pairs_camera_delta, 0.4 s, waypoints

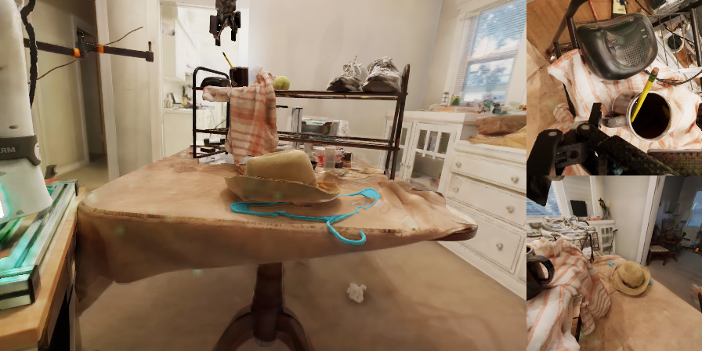R -144 -510 1053, -9 73 68, 57 -52 64, 88. Camera 244, 6 -97 -23

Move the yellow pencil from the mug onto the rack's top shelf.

position x=+3 y=-7 z=+6 rotation rx=-0.2 ry=+0.5 rz=+0.6
